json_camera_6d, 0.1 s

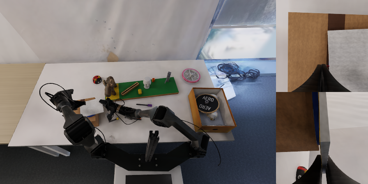R -252 68 986, -91 -34 24, -2 -55 -83, 5. L -398 102 914, -4 32 95, 98 -17 10, 0. Camera 966, -1 -55 -84
{"right": {"position": [-0.252, 0.068, 0.986], "rotation": [-0.419, 0.759, -0.498, -0.016, -0.554, -0.832], "gripper": 0.005}, "left": {"position": [-0.398, 0.102, 0.914], "rotation": [-0.193, -0.932, 0.306, 0.981, -0.172, 0.095], "gripper": 0.000}}

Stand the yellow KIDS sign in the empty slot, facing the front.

{"right": {"position": [-0.252, 0.068, 0.986], "rotation": [-0.420, 0.759, -0.498, -0.017, -0.555, -0.832], "gripper": 0.000}, "left": {"position": [-0.396, 0.101, 0.914], "rotation": [-0.189, -0.934, 0.305, 0.981, -0.170, 0.088], "gripper": 0.000}}
